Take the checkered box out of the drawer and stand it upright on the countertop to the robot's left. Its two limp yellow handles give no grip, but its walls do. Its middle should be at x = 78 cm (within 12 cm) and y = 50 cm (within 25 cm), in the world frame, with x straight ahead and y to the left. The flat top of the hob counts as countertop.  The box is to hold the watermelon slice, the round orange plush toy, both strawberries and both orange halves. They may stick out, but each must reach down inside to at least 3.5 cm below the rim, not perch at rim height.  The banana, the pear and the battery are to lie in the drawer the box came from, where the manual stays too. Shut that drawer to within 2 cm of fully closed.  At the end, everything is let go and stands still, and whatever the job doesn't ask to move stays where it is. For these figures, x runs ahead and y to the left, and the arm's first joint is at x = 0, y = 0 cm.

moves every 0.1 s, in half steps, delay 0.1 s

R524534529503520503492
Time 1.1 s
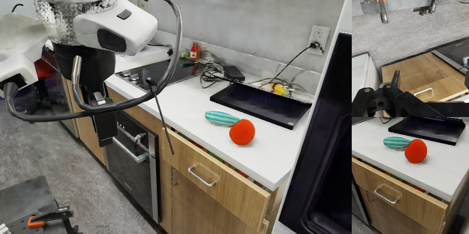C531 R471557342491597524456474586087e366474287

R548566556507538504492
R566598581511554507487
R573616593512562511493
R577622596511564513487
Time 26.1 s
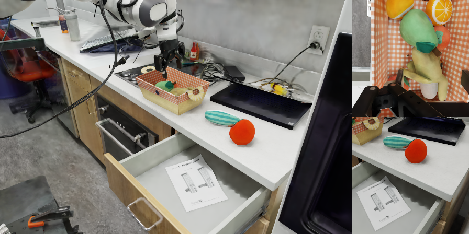C531 R500589489511598518566480572080e424502382

R497494497
R499494498
R499496498
hold
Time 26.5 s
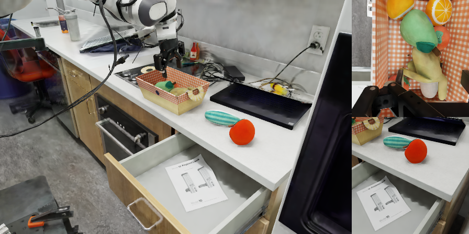C531 R500588488510598518566480572080e423502381

hold
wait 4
R512536511
R526572521
R530606528
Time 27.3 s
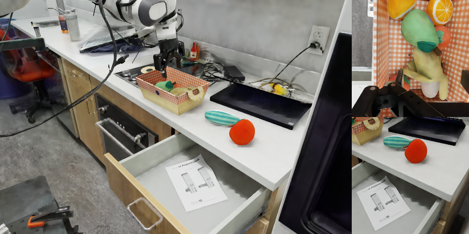C531 R500590488510598517567481572080e424503382

R534626536
R532622535
R530610535
R525584531
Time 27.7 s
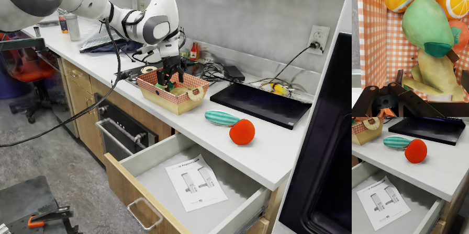C531 R503608488511598515567482572080e427511385

R521562530506498501500
R516538527506498501500
R512522526508498502500
R508512525507498504500
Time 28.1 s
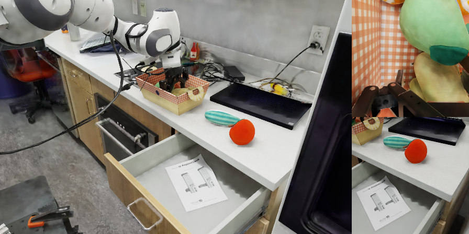C531 R505615489512598515566481573080e428516387

R506508524507498504500
R507508522507498504500
R505510522507498504500
R506510518505498503500
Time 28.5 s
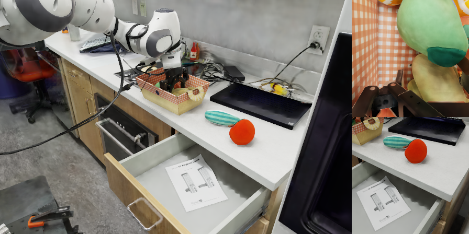C531 R505615490511598516566481572080e429518387

R506506516
R503502511
R500500506
R498498501
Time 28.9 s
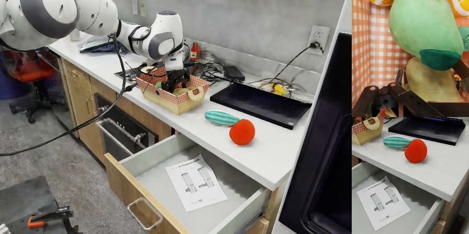C531 R506616492511598518566480572080e430520387

R496496499
R497498497
R497498495
R497500495
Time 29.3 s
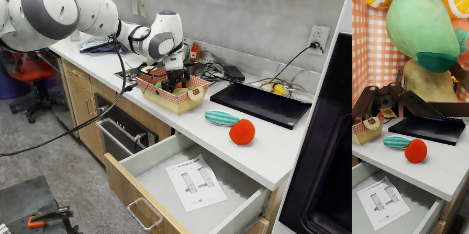C531 R506616492511598518566479573080e430520387

R498500493
R497500495
R497498495
R499498496
R499498496
R499498498
R499498498500500500460
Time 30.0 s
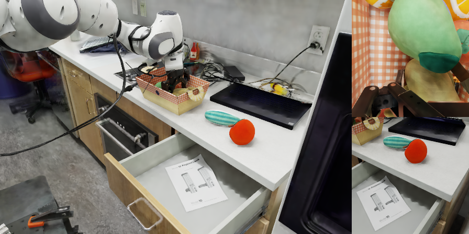C531 R506616492510598518566480573079e430520387

R499498498500500500460
R499498498500500500460
R499498498500500500460
R499498496500500500460
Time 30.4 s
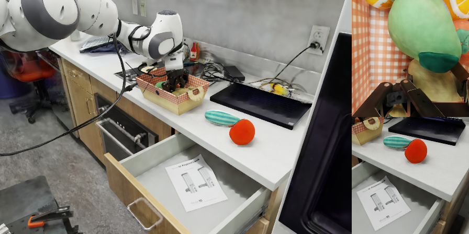C531 R506616492510598518566480573050e430520387

R499500496500500500460
R499502496500500500460
R499502496500500500460
hold
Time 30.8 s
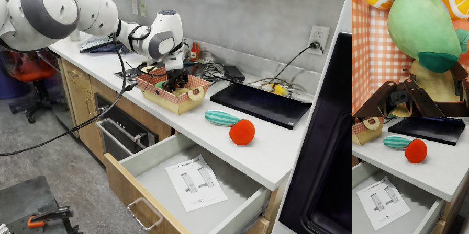C531 R506616492510598518566480573049e430520387

hold
hold
hold
R497464497
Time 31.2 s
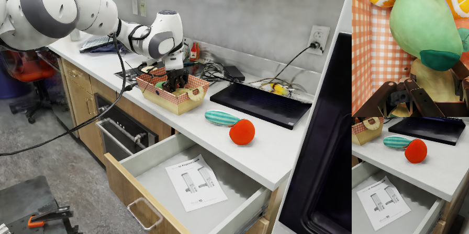C531 R506616492510598518566480573049e430519387

R496426493
R493390486
R491368477
R487358464
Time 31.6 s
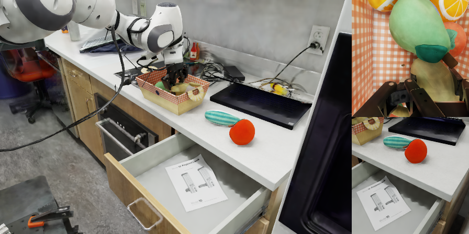C531 R505604492510597520566478572048e429512385

R485358453494500499490
R488402458492500498490
R492446467492500498490
R500482477493500496490
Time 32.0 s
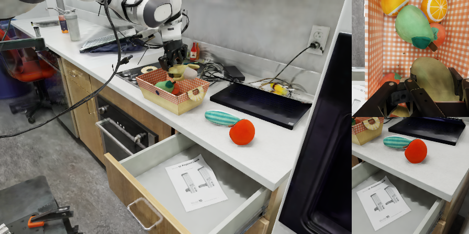C531 R502586488508598521566479572048e426502381

R506502485493500496490
R511504490493500494490
R512498495495500495490
R511494499497502495490
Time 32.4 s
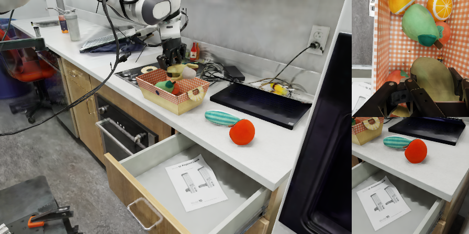C531 R502587486509598518566480573048e425500380

R508496500
R505496503
R503498503
R501498504
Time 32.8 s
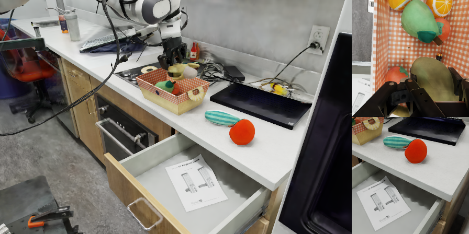C531 R503587485510598518565480573048e425500380

R501498504
R501498504
R501500504
R503500503
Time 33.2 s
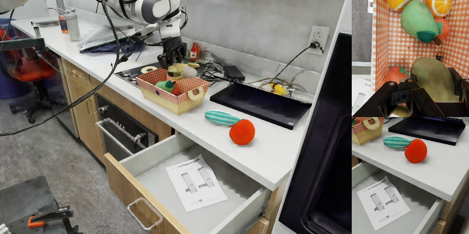C531 R503586486510598518566480572047e425500380

R503502503
R503504503
R503504503
R504504501
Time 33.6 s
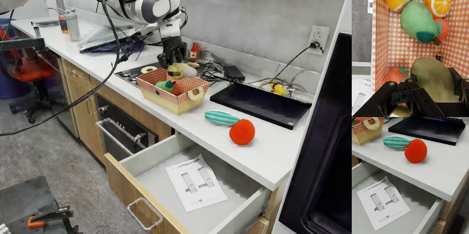C531 R503586486510598518566480572047e425500380

hold
hold
hold
hold
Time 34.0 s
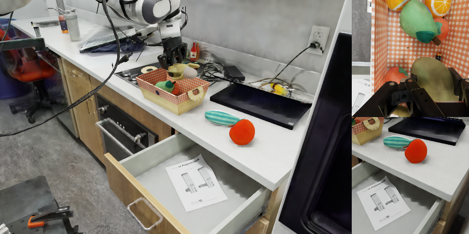C531 R504587486510598518566480572047e425500379

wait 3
R502506443498490500490
R507512384496480501490
R510516331493472502490
R506512299493468502490
R495508286495466503490
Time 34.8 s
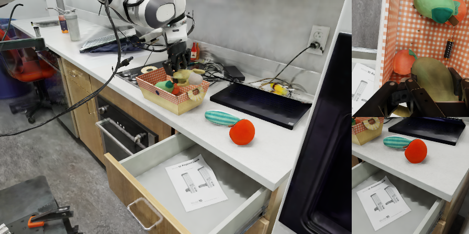C531 R509590470509599513559484579047e426493374

R483508283497464503490
R475510283497464503490
R473512284497464503490
R474512287497464503490
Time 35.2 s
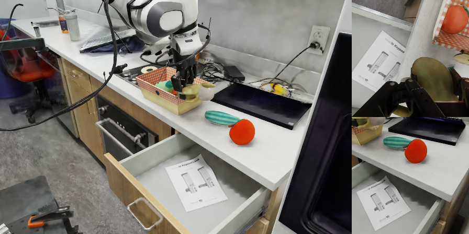C531 R513593439506599509547489588047e426481362

R475514291499464504490
R478518296500464502490
R481524299500464500490
R481544309500464500490
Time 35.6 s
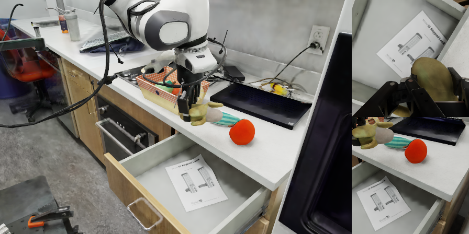C531 R515596409502600506533494594046e426474349

R483562318500466500490
R482598347500472498490
R484626370500476498490
R483656413503484497490
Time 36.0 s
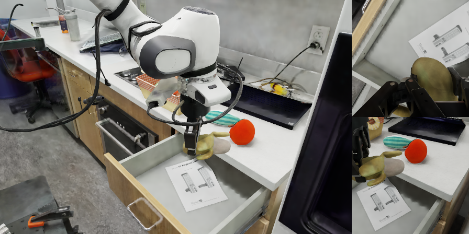C531 R515608383500600504520497598046e430473345

R487680445503490497490
R492686467501494496490
R498684475499494496490
R504662485
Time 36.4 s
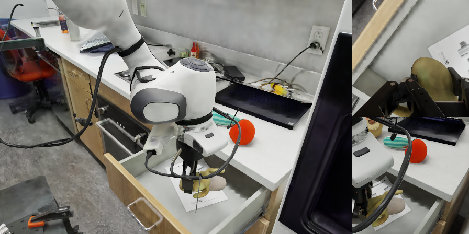C531 R512634376499600504517496599046e439481351

R511640490
R516600496
R515570498503500495490
R515538500503500495490
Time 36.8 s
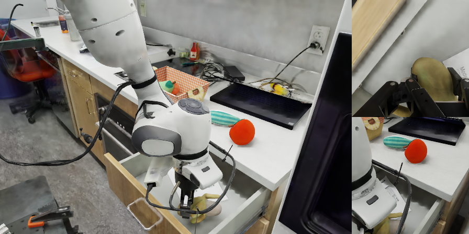C531 R512653375498600503516497599046e450493358

R511518499503500495490
R509504498503498495521
R505498497503498495521
R503498495501498494521
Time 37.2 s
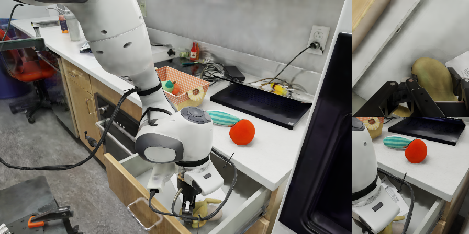C531 R513655376498600504516496599054e452496358

R502498492501500494513
R502498492
R498498491
R496500491
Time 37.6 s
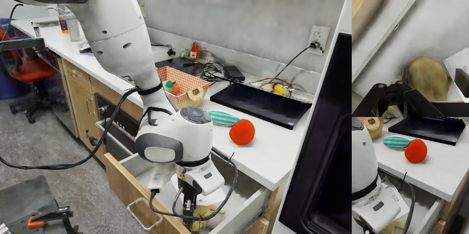C531 R514655376500600505516495599067e452496358

R494500492
R493498494
R497496497
R498496500
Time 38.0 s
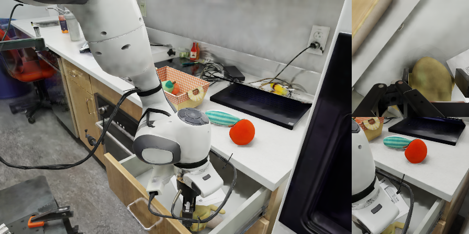C531 R513655375501600505516495599067e452496358

R500494502
R500494502
R500494502
R500494502
R498496501
R498496501
hold
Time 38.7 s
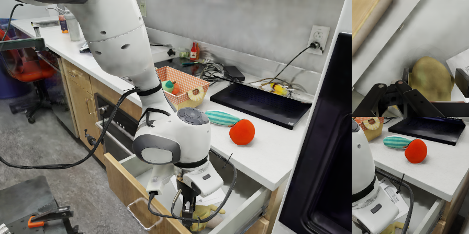C531 R514655375501600505516495599067e452496358

hold
hold
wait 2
R500454500
R500404502
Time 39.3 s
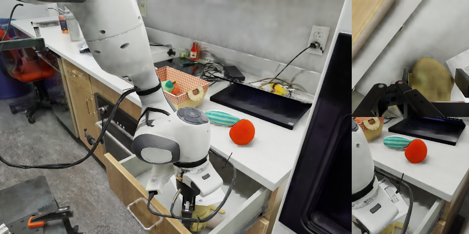C531 R514654375501600505516495599067e450493357

R495356511500492500500
R486324521500486500500
R477308533500480500500
R469306540500476500500
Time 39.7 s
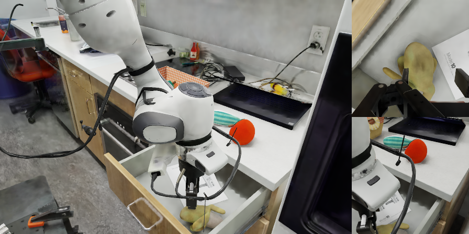C531 R516633379503600506508494599067e440483352

R465314549500474498500
R465324557500472498500
R463346581499472498500
R463366602499470496500
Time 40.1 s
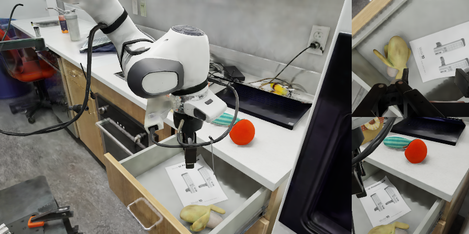C531 R510603392503600509490491599067e426470341

R467396628497470495505
R472420648496470493505
R477448663494472492506
R481470671494474492500
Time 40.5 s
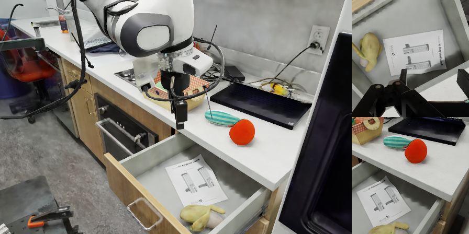C531 R503590411504599513475488596072e421467338

R484488676491476494505
R489502679491476494500
R492510684491478494505
R493514688492478492500
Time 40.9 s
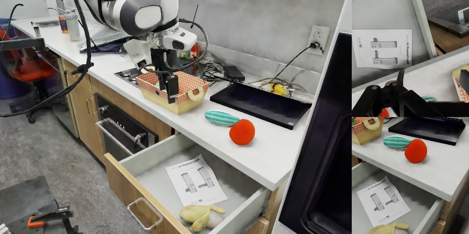C531 R495586441504599515459488590079e421472349

R492514692492478492505
R492514694494478492500
R491514696494478492505
R491514696494478492500
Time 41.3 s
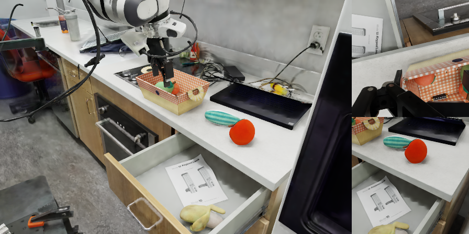C531 R490584464505599516448489585084e423480361

R491516696494476492505
R491518698494476490500
R504522644492482490500
R516526591492490492500
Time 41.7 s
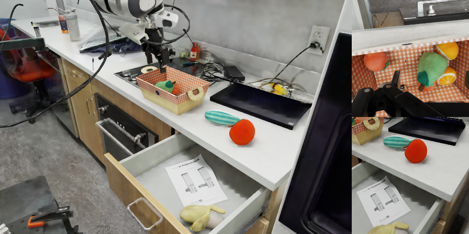C531 R484583490504598517438489578088e425492374

R523528545492496492500
R526522521494500492500
R522516510493500494500
R517514504493500494500
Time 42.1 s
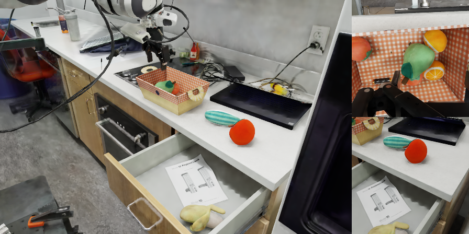C531 R486585495505599515437491577088e427501380

R515512508495500495500
R510504511
R504498509
R503494505
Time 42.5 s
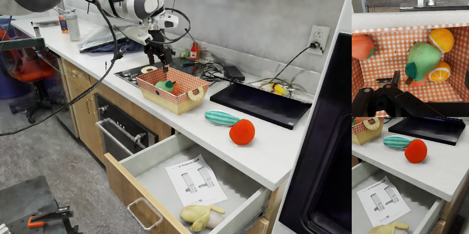C531 R487587496506599514436494577088e428503381

R500492502
R499494498
R499498498
R497500495
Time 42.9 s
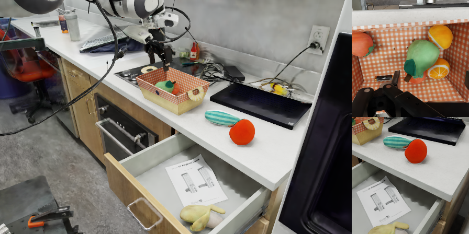C531 R487586496507599514437493577088e428504381

R497500495
R497500497
R497500497
R497500497
R497500497
R497500495
R497500495
R499502496
R499500496
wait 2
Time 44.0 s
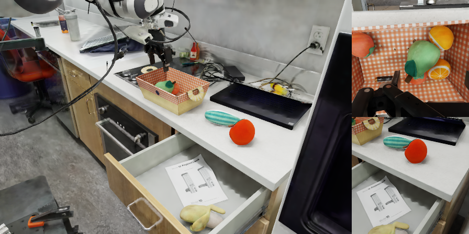C531 R487587496507599513437494577088e428504381

R498496500
hold
hold
hold
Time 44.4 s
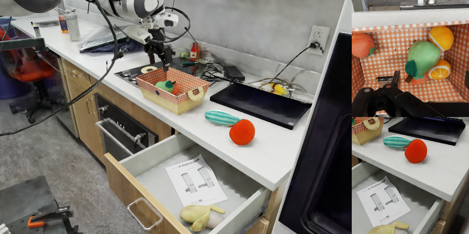C531 R487586496507599513437494577088e428503381

hold
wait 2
R508538510502508500500
R514574518504514501500
R516608525504514501500
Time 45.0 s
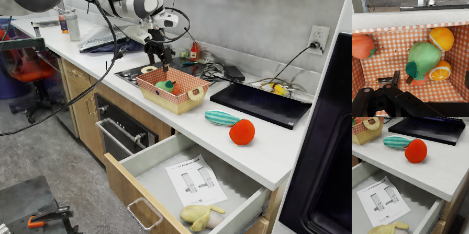C531 R487590495507599513439494579088e428506382

R517628529504510501500
R515624531504506501500
R514610533506504501500
R512580534508502502500
